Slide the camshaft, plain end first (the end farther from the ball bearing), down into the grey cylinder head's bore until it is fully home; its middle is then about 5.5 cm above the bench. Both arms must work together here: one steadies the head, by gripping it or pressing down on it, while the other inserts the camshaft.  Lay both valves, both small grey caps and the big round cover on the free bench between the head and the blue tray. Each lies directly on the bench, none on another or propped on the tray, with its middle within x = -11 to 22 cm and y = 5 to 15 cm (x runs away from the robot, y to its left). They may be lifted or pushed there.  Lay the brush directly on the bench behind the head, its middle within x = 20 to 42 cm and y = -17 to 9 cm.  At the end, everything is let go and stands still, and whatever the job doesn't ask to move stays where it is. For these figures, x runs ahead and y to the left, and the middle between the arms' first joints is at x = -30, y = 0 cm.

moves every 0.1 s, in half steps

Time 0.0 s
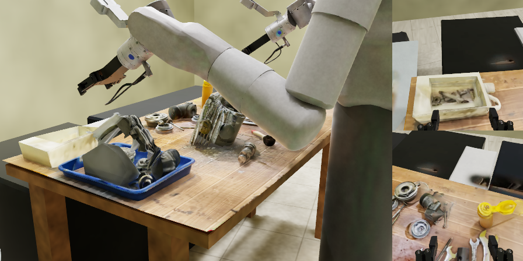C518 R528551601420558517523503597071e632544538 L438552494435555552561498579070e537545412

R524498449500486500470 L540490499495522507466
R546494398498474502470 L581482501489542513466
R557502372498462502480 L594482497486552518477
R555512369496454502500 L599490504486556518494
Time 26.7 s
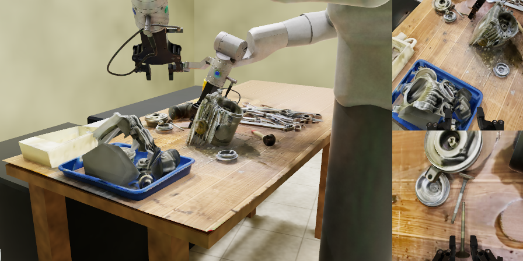C518 R496594554458591494549528583015e599519577 L480538458502574567600499499036e535493359

R500512500500500500480
R502510502500500500490
R502508502
R504508502
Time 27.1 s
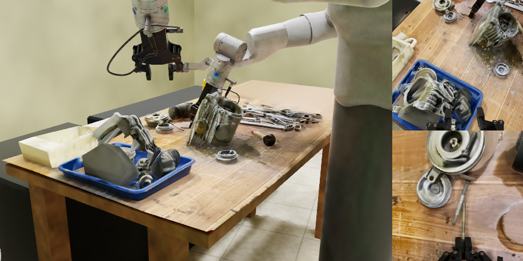C518 R495594554458590494548528583005e599519576 L480538458502574567600499499036e535493359

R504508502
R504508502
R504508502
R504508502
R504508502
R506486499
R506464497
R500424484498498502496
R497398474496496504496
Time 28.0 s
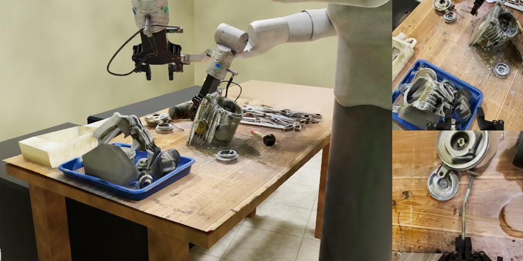C518 R497585551459591492548529583005e599517578 L480538458502574567600499499036e535493359

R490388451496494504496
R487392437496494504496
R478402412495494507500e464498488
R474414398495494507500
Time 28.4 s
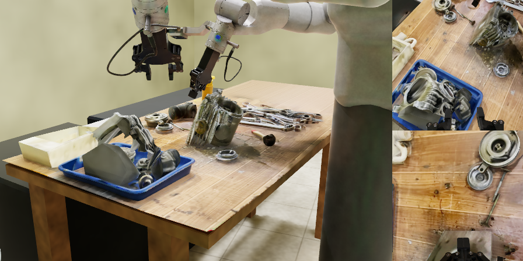C518 R495566538457590489545532583000e595515578 L480538458502574567600499499036e535493359

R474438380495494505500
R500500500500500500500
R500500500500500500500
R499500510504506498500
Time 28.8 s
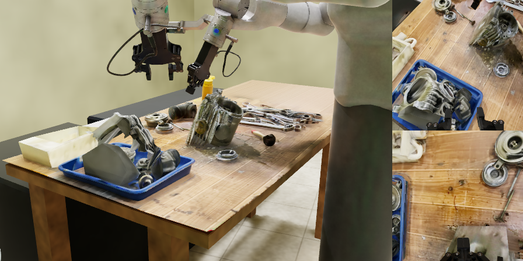C518 R493562531456589488545533583000e592515576 L480538458502574567600499499036e535493359

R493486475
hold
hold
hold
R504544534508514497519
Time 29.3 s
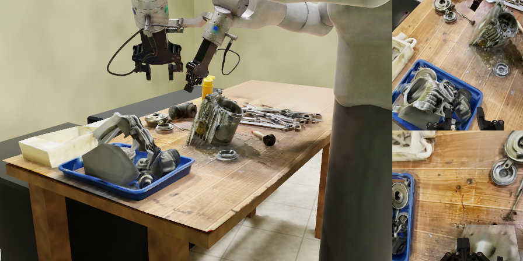C518 R492562531455589490545533583002e590516575 L480538458502574567600499499036e535493359

R504588570515528494519
R515608579499534476515
R517602577479534462500
R512566567475532461500e465486492
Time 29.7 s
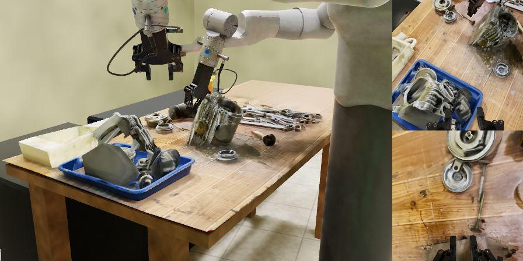C518 R495581545472596493568525569019e590518573 L480538458502574567600499499036e535493359

R513538555475530461500e454480487
R500510532486516480500
R493500513495506495500
R498498496
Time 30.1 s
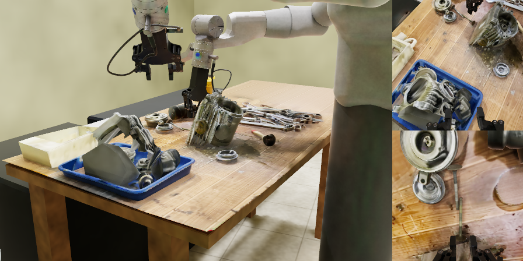C518 R496584551484598487578521559019e585516571 L480538458502574567600499499036e535493359

hold
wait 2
R495528493500498500500
R490554487
R496558486
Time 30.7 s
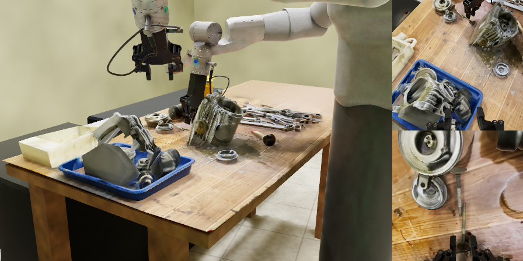C518 R494590549483598487577521560019e583517569 L480538458502574567600499499036e535493359

R499544490500498500500
R497528494
R502522496
R502514498500500498493e498514486
